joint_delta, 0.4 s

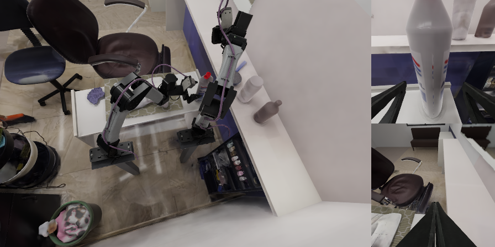R joints -33 79 83 -33 -35 -16, 383 -365 376, 91 8 -40, 8 -100 -2, 0. L joints -56 128 64 55 36 6, 230 -283 128, -3 -99 -12, -100 3 -1, 88. Camera -255 7 888, 35 -20 -91, -25 -96 12

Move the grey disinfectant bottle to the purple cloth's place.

L482531560449462491497
